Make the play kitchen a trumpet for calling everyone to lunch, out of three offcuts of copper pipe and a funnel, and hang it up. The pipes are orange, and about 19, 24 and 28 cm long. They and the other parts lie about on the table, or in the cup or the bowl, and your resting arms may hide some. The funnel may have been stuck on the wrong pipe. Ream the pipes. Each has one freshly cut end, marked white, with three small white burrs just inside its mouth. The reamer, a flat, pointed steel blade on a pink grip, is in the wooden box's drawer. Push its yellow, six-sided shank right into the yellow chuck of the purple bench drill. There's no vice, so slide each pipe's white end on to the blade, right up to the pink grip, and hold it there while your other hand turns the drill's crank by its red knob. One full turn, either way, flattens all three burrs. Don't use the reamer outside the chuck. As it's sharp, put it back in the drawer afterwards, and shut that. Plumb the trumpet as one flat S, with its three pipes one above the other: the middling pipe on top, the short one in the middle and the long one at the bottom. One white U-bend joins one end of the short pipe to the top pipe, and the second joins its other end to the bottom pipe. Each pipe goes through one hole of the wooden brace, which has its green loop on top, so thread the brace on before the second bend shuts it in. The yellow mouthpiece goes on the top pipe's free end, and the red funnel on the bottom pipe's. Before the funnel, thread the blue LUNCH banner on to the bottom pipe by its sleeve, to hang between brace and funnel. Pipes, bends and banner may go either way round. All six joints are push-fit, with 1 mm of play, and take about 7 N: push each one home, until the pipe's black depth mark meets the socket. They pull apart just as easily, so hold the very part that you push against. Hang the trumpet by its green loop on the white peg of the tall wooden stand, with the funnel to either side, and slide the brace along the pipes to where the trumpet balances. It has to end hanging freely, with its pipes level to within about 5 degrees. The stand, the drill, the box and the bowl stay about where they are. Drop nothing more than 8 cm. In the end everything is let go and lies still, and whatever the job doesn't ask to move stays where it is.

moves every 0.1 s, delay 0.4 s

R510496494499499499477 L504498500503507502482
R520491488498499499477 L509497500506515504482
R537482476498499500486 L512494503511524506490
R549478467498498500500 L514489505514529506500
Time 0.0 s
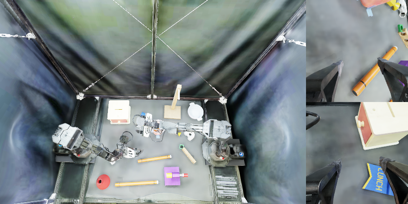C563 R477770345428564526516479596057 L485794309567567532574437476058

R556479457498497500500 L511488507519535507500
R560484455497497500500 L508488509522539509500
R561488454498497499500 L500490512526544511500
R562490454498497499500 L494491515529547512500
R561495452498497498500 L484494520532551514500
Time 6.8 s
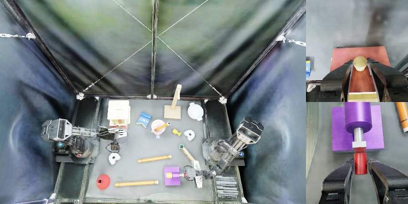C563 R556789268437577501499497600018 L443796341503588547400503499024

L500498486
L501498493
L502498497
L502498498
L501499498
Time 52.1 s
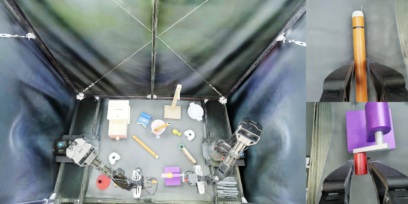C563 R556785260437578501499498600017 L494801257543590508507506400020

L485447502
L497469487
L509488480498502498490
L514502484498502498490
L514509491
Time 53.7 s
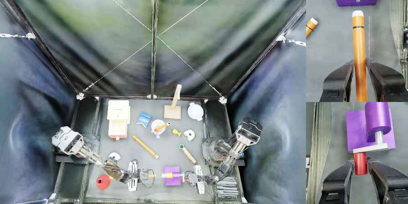C563 R556785260437578501499498600017 L490781264545589505505502400020

L503499499
L505498499500501502490
L506499500
L506501501
L506501501
L505501500
L504501501
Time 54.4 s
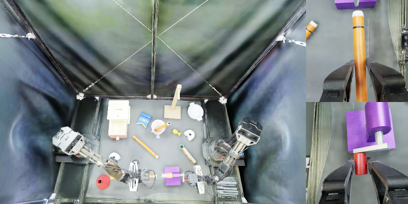C563 R556785260437578501499498600017 L492780264545589504505502400020

L502501501
hold
hold
hold
hold
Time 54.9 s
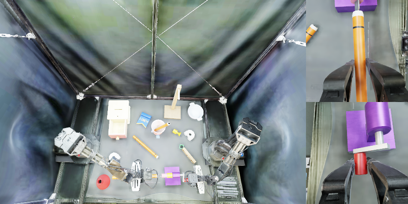C563 R556785260437578501499498600017 L494780264544590504505502400020

hold
hold
hold
hold
L502500500
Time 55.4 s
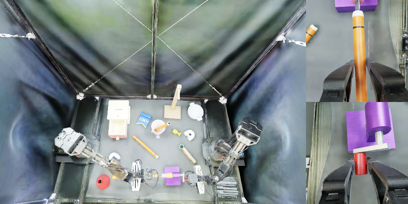C563 R556785260437578501499498600017 L495780264544590504504502400020

L503500500
L505501500
L506501501
L507500501
L508500501
L509500500
L509500500
L509499500
L508499500
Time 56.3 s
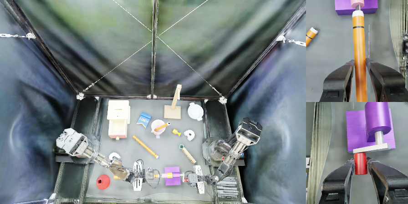C563 R556785260437578501499498600017 L497781264544590504504502400020

L505500500
L500500500500500500490
L500500500
hold
hold
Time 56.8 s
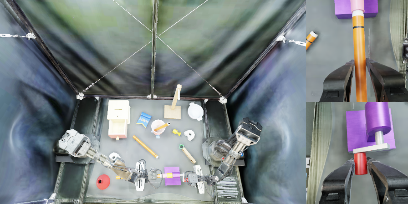C563 R556785260437578501499498600017 L500781264543590504505502400020

R499497497
R498493495 L501499500
R499486494
R499481495
R499478499
R498477503
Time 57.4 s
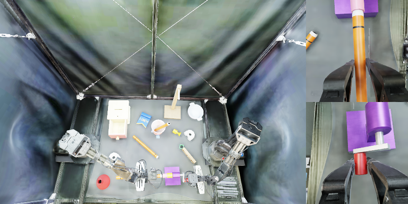C563 R557784259437578501499497600017 L500781264543590504505502400020

R498479509
R498482513
R498486517
R498490519
R497495521
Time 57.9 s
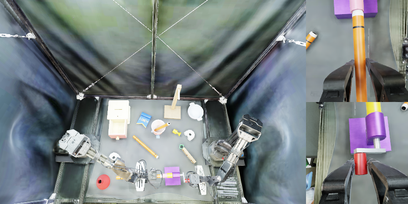C563 R557775260437577501498497600017 L500781264543590504505502400020

R497499522
R497505522
R497509521
R497515520
R498520519
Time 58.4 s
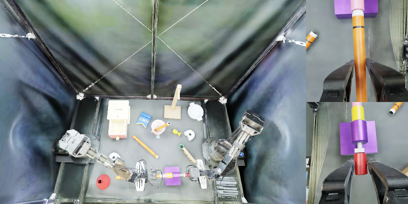C563 R556771269437578501499497600017 L500781264543590504505502400020

R498525515
R498527509
R498528502
R498527496
R499524490
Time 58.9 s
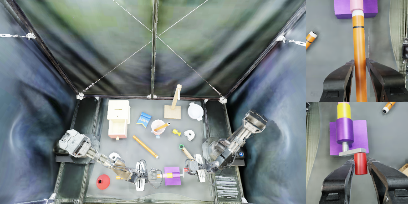C563 R556776276436577500499498600017 L500781264543590504505502400020

R499521485
R499516481
R499512478
R499506476
R499501474
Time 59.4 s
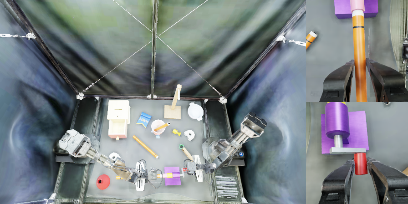C563 R556787273437577502500498600018 L500781264543590504505502400020

R500495475
R499490476
R499484480
R499483486
R499484491
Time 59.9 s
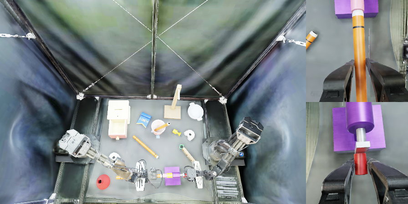C563 R556789265437578501499498600017 L500781264543590504505502400020

R498486495
R498491497
R498496498
R498498499
hold
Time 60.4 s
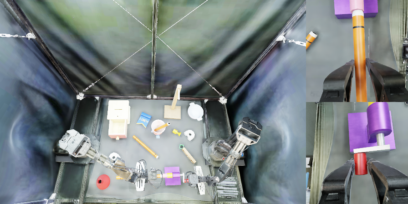C563 R557782259437578501499497600017 L500781264543590504505502400020

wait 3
R498499499
R498500499
hold
hold
R498499499
hold
R498500499500500500529
R498500499501499500529
R499501499500500500523
R501503501501500499506
R502503501
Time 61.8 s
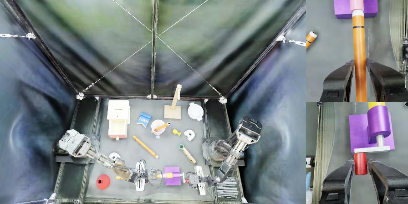C563 R556781259437577501499498600022 L500781264543590504505502400020

R502503501
R501503500
R510491501 L488500501
R519480501 L476500500
R518466513499500495500 L462487498
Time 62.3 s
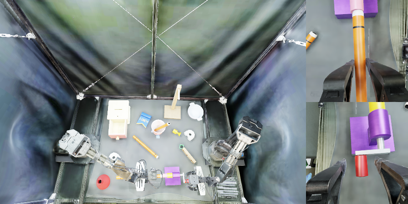C563 R556780259437577501498497600046 L500781264543590504505502400020

R513459525499500488500 L453475494
R497460544499503485500 L459479497500515502490
R487465554498504483500 L469491501500528502490
R479469560497505482500 L479504506500532502490
R476471562497505482500 L486511511499529502490
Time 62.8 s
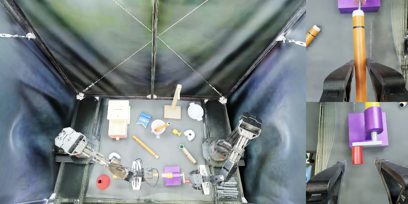C563 R561771263442581502495495600046 L491777266544590505506503400020

R474474565497505481500 L490516511498527503490
R472476566497505480500 L493519510498526503490
R471481567497505479500 L497522510497525503490
R469484568497504478500 L498528509497525504490
R468489568497503478500 L499536509498524505490
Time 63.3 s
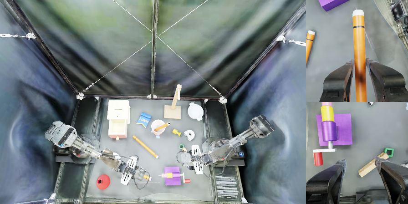C563 R553758291466594505496493600046 L483777269541590487458506410020

R468492569498503477500 L499538508498523505490
R468497566498502478500 L498537504498520505490
R469499563499502479500 L499533500497518504490
R474503552499502481500 L499530496497511503490
R479506543499502482500 L498527494497504503490
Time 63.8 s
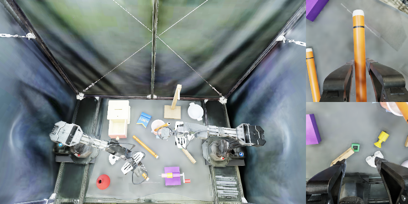C563 R540753323501600504499496600046 L485787275532591472424507436020

R488510524499501490500 L498524493498501503490
R495514509500500496500 L496523493498500503490
R498507501 L494517494498500503490
R499501498 L492511494498499503490
R501499497 L492508494498500503490
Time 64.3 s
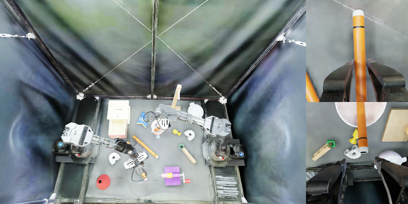C563 R529758346532595502501497600046 L486800277525591467414506449020

R501499497 L492507494498500503490
R501498497 L492506494498500503490
R501497496 L492506495499500503490
R501498497 L494504495
R501497498 L495503495
